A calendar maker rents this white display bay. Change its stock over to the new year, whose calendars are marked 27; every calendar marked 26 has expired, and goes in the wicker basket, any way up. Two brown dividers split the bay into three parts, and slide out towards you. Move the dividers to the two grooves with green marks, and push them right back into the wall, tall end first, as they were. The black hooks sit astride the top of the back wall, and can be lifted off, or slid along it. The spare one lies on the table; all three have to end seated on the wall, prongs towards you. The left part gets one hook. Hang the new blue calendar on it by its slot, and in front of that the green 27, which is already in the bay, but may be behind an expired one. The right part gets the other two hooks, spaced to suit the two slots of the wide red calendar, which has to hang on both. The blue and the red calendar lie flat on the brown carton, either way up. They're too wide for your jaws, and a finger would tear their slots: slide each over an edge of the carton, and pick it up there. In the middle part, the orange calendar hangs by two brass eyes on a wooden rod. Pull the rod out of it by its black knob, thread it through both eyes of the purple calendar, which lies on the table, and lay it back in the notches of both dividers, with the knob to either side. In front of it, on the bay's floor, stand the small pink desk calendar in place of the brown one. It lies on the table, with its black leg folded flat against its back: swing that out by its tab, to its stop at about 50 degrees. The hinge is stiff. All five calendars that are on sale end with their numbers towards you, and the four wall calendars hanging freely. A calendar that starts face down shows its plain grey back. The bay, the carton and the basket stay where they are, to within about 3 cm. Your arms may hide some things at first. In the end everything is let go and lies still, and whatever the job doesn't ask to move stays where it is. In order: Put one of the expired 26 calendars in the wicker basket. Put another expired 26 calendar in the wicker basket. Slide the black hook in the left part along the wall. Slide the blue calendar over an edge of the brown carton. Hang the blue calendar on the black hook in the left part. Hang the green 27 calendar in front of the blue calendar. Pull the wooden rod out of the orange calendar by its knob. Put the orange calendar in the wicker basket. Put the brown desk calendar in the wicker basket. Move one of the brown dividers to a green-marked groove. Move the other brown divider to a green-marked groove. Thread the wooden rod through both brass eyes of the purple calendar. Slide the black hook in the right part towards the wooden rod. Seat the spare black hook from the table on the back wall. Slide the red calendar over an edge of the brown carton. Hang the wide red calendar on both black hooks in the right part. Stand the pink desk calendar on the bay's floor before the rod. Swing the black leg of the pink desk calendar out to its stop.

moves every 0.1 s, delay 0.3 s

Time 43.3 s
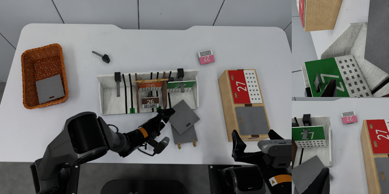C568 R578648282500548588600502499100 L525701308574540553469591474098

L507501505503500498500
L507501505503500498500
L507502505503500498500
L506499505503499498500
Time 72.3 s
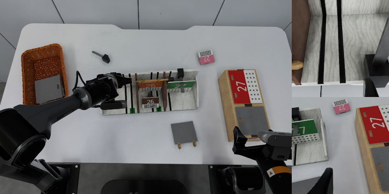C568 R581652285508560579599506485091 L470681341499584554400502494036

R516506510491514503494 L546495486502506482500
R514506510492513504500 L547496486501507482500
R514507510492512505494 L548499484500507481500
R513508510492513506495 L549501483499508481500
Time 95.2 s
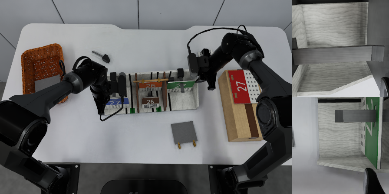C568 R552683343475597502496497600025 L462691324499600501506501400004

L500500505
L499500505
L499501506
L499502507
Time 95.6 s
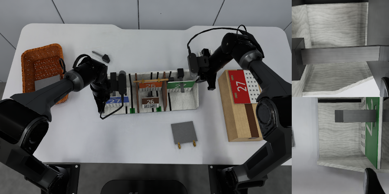C568 R552683343475597502496497600025 L462691326499600501506501400004

L500503508
L500502508
L500501505
L499501505
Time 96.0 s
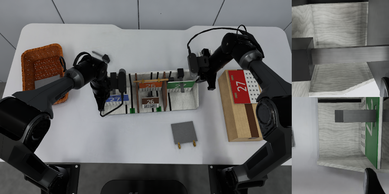C568 R552683343475597502496497600025 L462692328499600501506501400004

L499501506
L499501506
L500500505
L500500503
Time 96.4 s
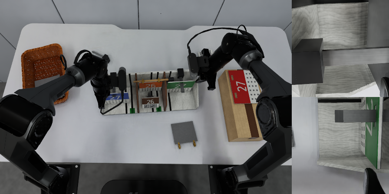C568 R552683343475597502496497600025 L462692330499600501506501400004

hold
hold
hold
hold
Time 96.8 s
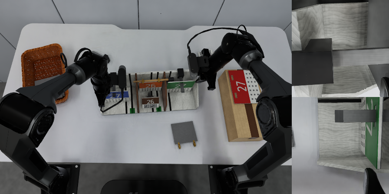C568 R552683343475597502496497600025 L462692332499600501506501400004

L500500502
L500500504
L500499508
L499499510
L499499510500501500496
L499500506
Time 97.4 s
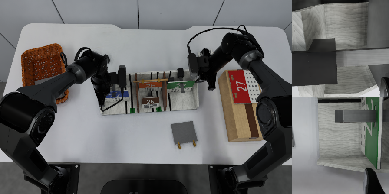C568 R552683343475597502496497600025 L462692333499600501506501400004

L500500505
L500501506
L500501507
L500501506
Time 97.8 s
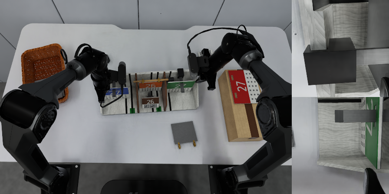C568 R552683343475597502496497600025 L462692336499600501505501400004

L500501504
hold
hold
L500500500500500500515
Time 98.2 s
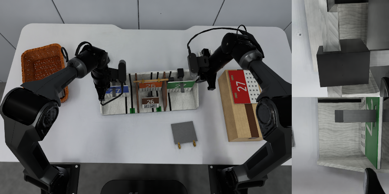C568 R552683343475597502496497600025 L462693338499600501505501400004

L500500500500500500515
L500500500500500500510
hold
hold
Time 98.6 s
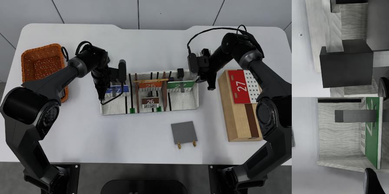C568 R552683343475597502496497600025 L462693338499600501505501400017

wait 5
R497505500501499501500 L500496500
R494509500 L500492500
R493513501502498501500 L500485500
R493513501 L500480500
R495512501 L500479500
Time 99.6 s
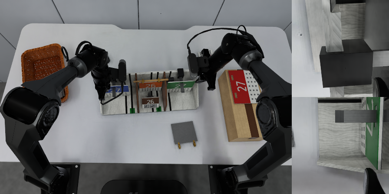C568 R552684343474597502495496600025 L462692338499600500505500400018

R496508501 L500483500
R497508501 L500487500
R497508501 L500489500
R497509501 L500489500
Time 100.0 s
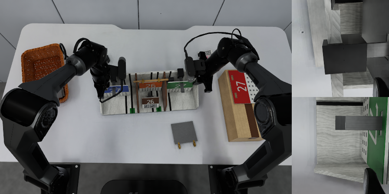C568 R550688343474596503494495600025 L462687338499600499505499400018

R497509501 L500489500
R497509501 L501491501
R497509500 L501494501
R498506500 L500495501
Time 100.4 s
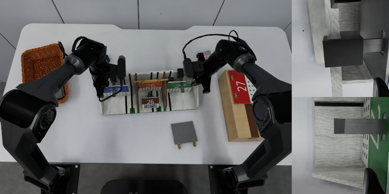C568 R549691343474596503494495600025 L462685338498600499505499400018

R499503500 L500495501
L500496500
L500496500
R499500500500500500475 L500498500
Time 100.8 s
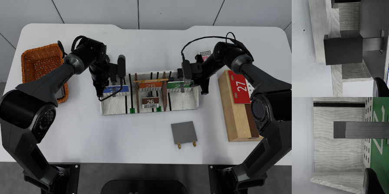C568 R549693343474596503494495600025 L462685338499600499505499400018

R500500500500500500475
R500500500500500500490
hold
hold
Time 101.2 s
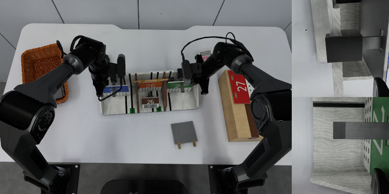C568 R548693343474596503494495600005 L462684338499600500505500400018

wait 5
R500499497 L494497506501497499500
R501498493 L488494513502495498500
R501499488 L479490522504491497500
R502499484 L474486528506490497500
R502498484 L473485528506490497500
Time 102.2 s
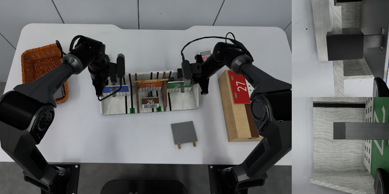C568 R548693343474596503494495600005 L460683339499600501507501400018

R502498483 L473485529506490497500
R501498483 L473485530506489496500
R501498484 L474486529506489497500
R501497483 L477490525505491497500
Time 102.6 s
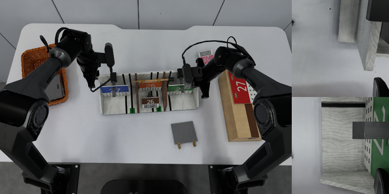C568 R549693338474596503495495600005 L451679348502600507520507402018

R502497480 L480493521504492498500
R502495476 L488497513502495498500
R502493473 L495500507
R500486470 L499502503
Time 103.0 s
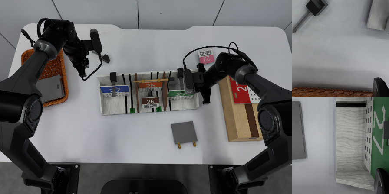C568 R549693333474596504495494600005 L443674357504599515531513406018

R497478470500500501496 L500503503
R484477475 L500503503
R472480479497501501496 L500502502
R469485483496501501496
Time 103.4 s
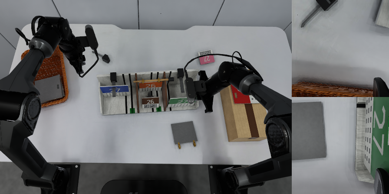C568 R549690323473596504494494600005 L441673358505599516533514407018

R459488483495500502496
R454490487496500502496
R456492492497501501496
R470496495
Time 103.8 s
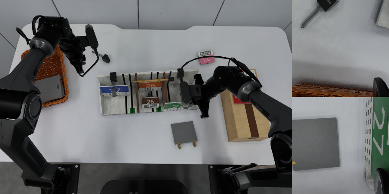C568 R540686317473596501493498600005 L441674359505599516533513407018

R471498494
R467498493
R460498493500501498496
R472498497
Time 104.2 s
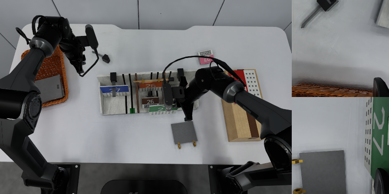C568 R528685315472596498494500600005 L441674359505599516533513407018

R472496499
R468494499503500499496
R461493498504500499496
R472494498503501499496
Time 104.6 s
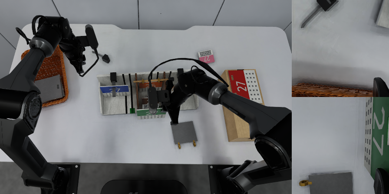C568 R516685311473596496494502600005 L441674359505599516533513407018

R471495500504501500496
R466495502505501500496
R459495502506501501496
R469495503505501501496
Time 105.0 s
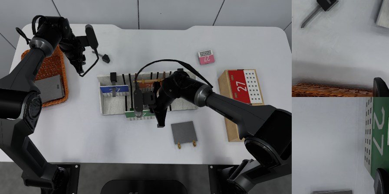C568 R505684309474597498494501600005 L441674359505599516533513407018

R469499506505501501496
R468503508506501502496
R466504508506500502496
R476501507505500502496
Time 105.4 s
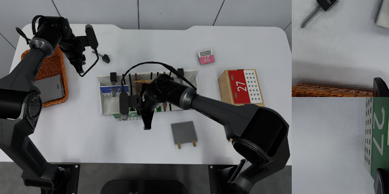C568 R494684309474597501494497600005 L441674359505599516533513407018

R484498514504500501496
R490497520503501501496
R491497522
R495498518
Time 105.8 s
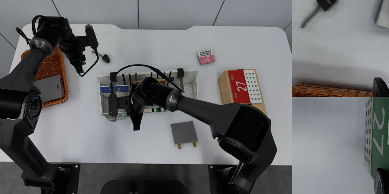C568 R486687310473596504494494600005 L441674359505599516533513407018

R498497516
R500497514
R500497513
R500497513
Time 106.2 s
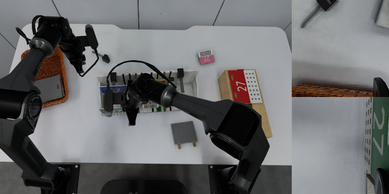C568 R483687315472596506495493600005 L441674359505599516533513407018

R500496511
R500496511
R499496511
R500497509
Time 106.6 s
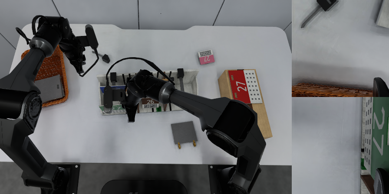C568 R482687317472596506495492600005 L441674359505599516533513407018

R501497507
R502496505
R502496505
R501496505
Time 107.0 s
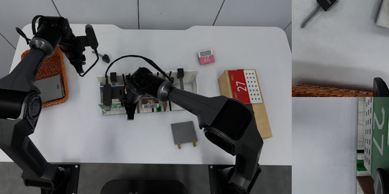C568 R482688319473596506495492600005 L441674359505599516533513407018

R501495505
R501496504
R501498502
hold
hold
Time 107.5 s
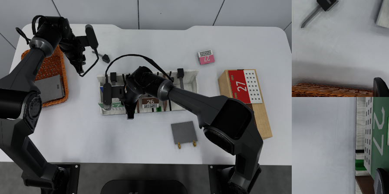C568 R482687320472596506495492600005 L441674359505599516533513407018

hold
R501502502499499500496
R501504504498499501496
R501508506496499501496
R500510505495500501496
R499509503495500501496
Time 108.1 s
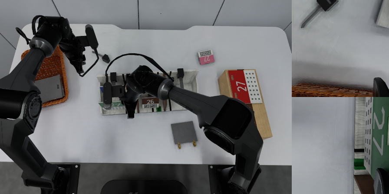C568 R482687321473596506494492599005 L441674359505599516533513407018

R498506501496500501496
R497505501497500501496
R496504503497500501496
R496504503497500501496
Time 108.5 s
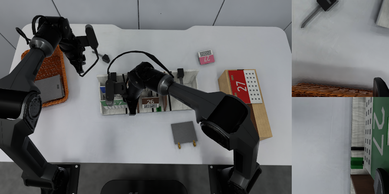C568 R483690323473596502493496600005 L441674359505599516533513407018

R496503502497500501496
R497503501
R497502499
R498502498
